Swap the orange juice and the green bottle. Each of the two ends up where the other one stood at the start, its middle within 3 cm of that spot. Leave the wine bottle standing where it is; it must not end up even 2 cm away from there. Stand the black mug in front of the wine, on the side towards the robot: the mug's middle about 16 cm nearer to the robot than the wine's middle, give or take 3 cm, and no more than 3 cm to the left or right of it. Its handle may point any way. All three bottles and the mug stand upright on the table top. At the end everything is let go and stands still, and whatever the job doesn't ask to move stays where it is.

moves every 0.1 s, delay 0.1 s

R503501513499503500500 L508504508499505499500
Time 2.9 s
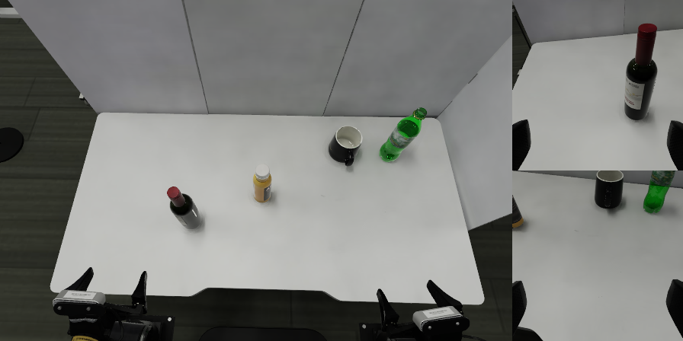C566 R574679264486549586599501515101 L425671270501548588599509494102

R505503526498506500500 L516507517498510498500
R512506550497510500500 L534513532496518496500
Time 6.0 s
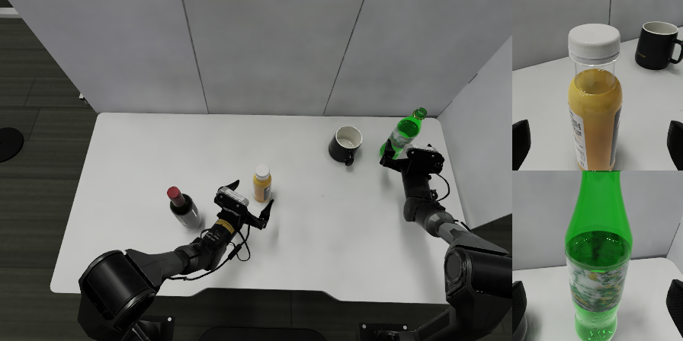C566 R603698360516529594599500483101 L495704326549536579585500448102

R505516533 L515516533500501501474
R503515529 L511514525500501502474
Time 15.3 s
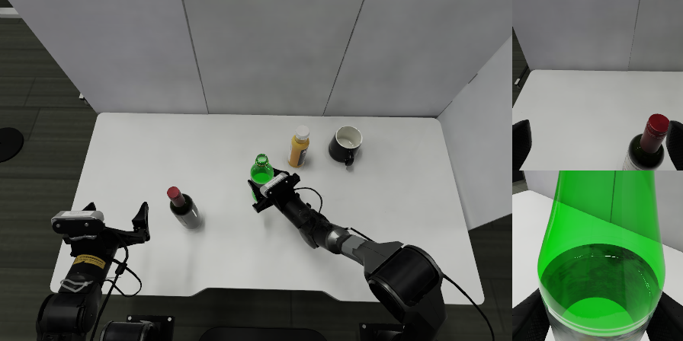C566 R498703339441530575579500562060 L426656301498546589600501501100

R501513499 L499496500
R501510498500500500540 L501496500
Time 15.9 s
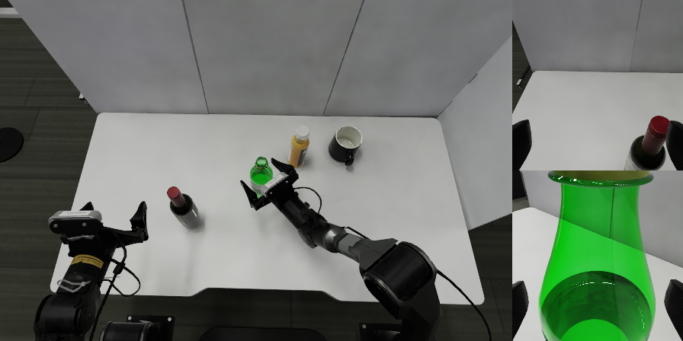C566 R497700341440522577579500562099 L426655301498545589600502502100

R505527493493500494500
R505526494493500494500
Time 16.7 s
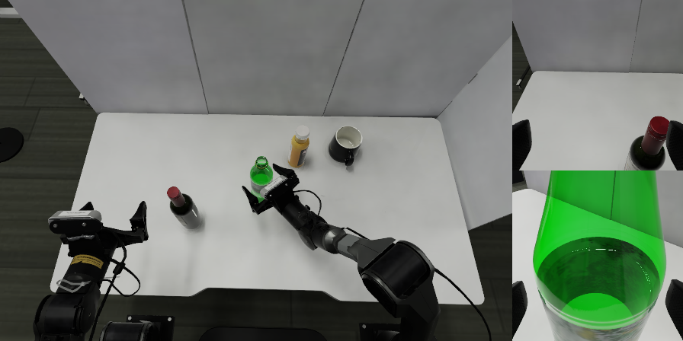C566 R498706339441529575579500562100 L426655301498545589600502502100

hold
R506496493
R512492486
R525483477500501500500
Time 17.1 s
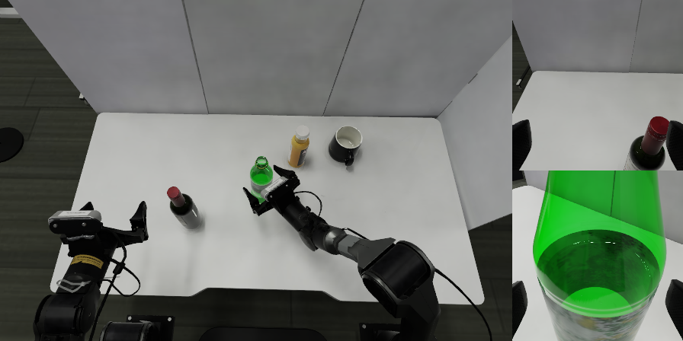C566 R499707338441530575579500562100 L426655301498545589600502502100

R535472472
R550474484500507501500
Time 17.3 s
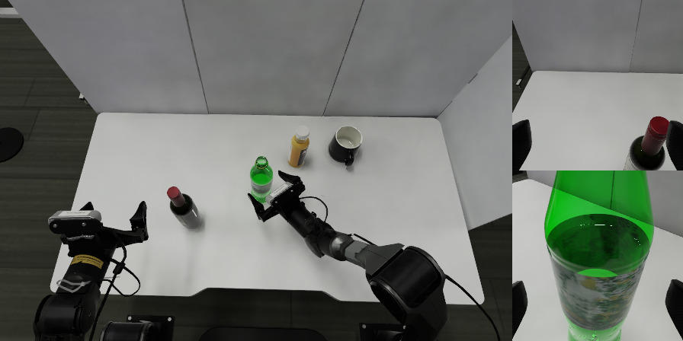C566 R504706333442533574579500562100 L426655301498545589600501502100

R561481499499512500500
R561488522499515500500
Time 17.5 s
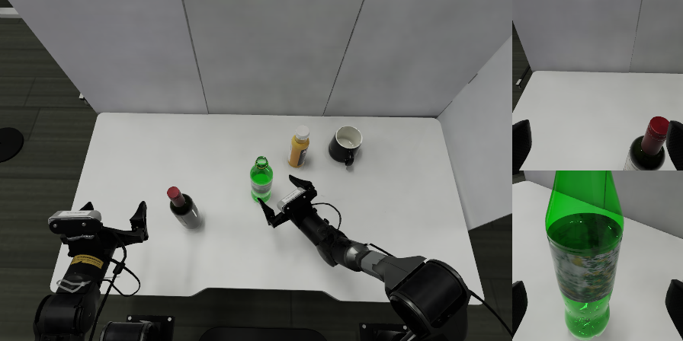C566 R512702329445533576581500559100 L426655301498545589600501502100

R557494536498516499500
R548497552498515499500
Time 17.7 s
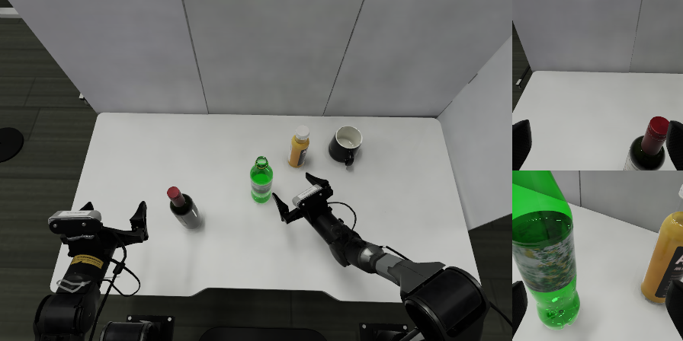C566 R522701332452535581586500551100 L426655301498545589600501502100

R540497564498515499500
R522501559499510500500
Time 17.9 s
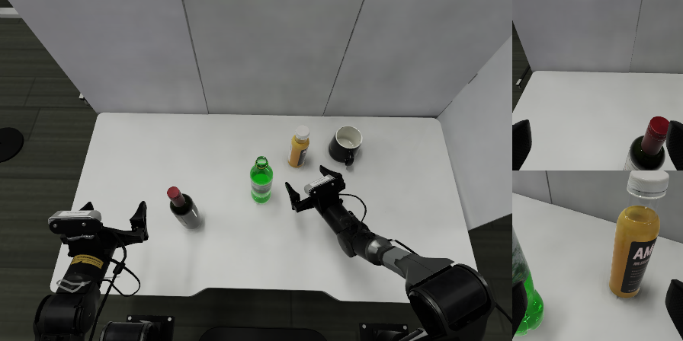C566 R531701340460537584590500543100 L426655301498545589600501502100

R508508548499506500500
R501506528
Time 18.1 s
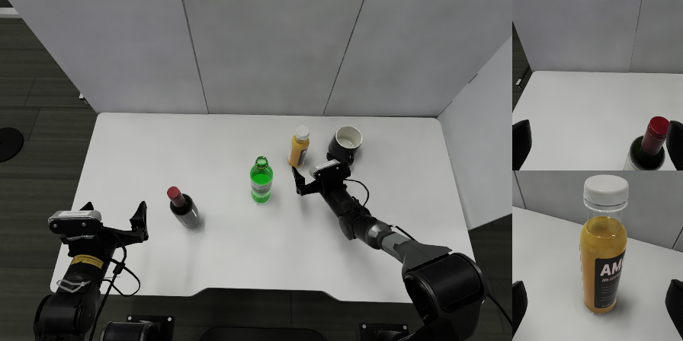C566 R535702350465538586593500537100 L426655301498545589600501502100

R500501514
R501497506
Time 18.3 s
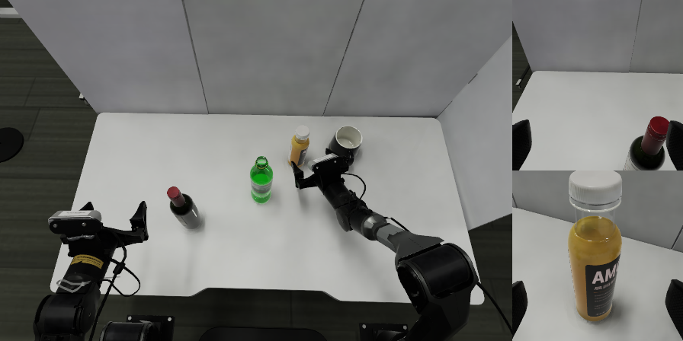C566 R535704354466539586593500537100 L426655301498545589600501502100

R501495505
R501495505
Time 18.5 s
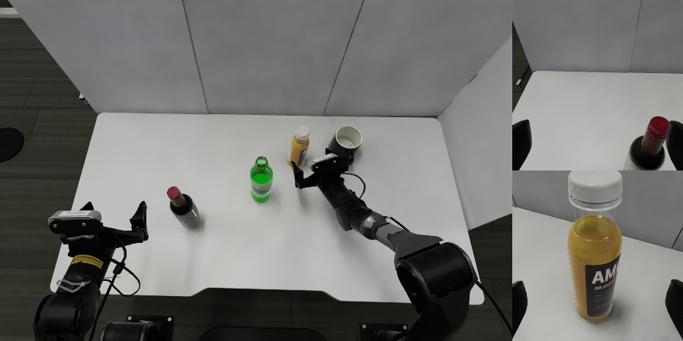C566 R535705354466539586593500537100 L426655301498545589600501502100

R501495505
R501496504
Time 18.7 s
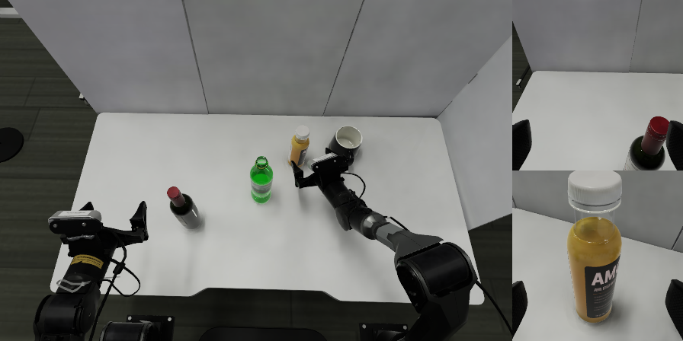C566 R535704354466539586593500537100 L426655301498545589600501502100

R501498502
hold
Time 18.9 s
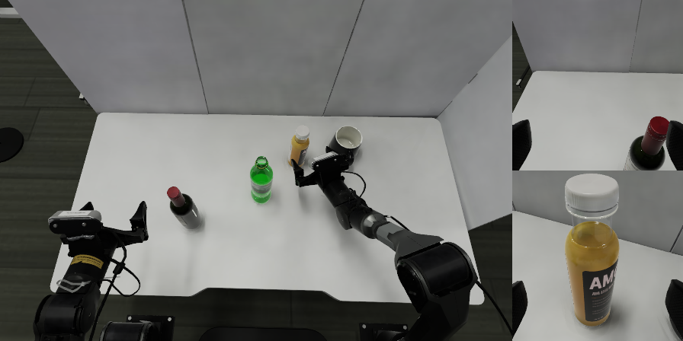C566 R535703355467538586593500536100 L426655301498545589600501502100

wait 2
R495504508
R490507516
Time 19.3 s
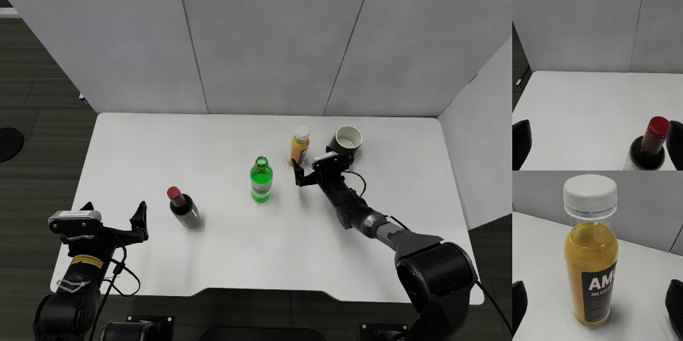C566 R535704355467538586593500536100 L426655301498545589600501502100

R485513526501499500500
R481516532
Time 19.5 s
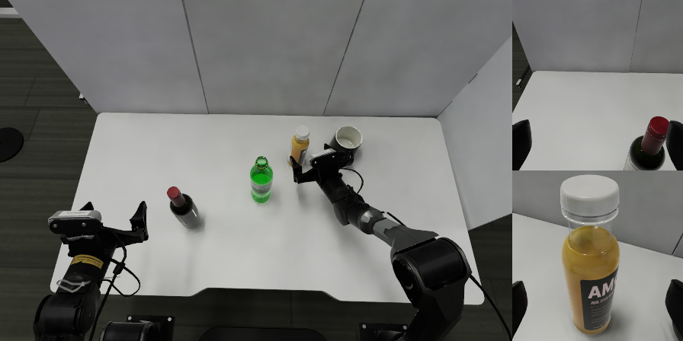C566 R533705359467537587593500536100 L426655301498545589600501502100

R483515528500499499476
R487511521500499499476
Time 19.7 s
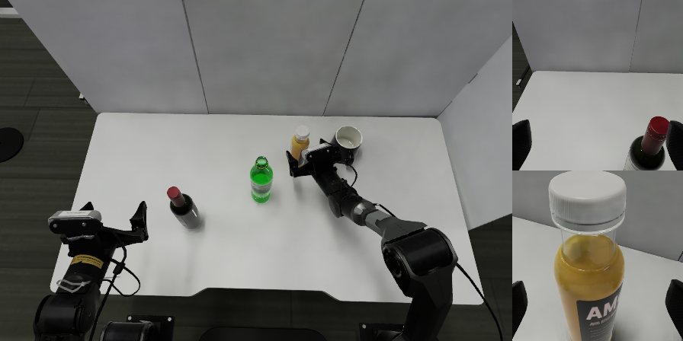C566 R531708365467537587593500536094 L426655301498545589600501502100

R491507512500499499488
R493504507
